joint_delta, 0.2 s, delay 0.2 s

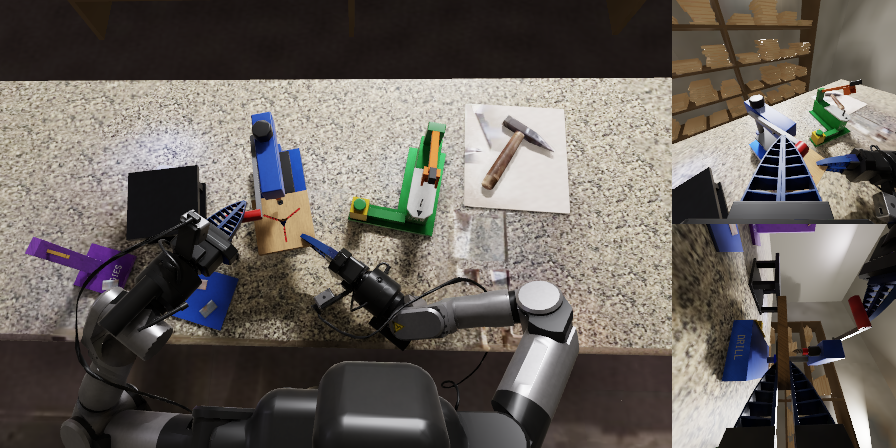R joints -66 -47 92 -118 56 46 -62, 400 113 108, 58 81 -1, 1 0 100, 14. L joints -2 63 36 -138 83 55 86, 413 224 283, 80 -54 -26, -55 -83 1, 0. Camera 147 1 1083, 28 5 -96, 2 -100 -4

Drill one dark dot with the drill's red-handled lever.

R497499499499495502497486
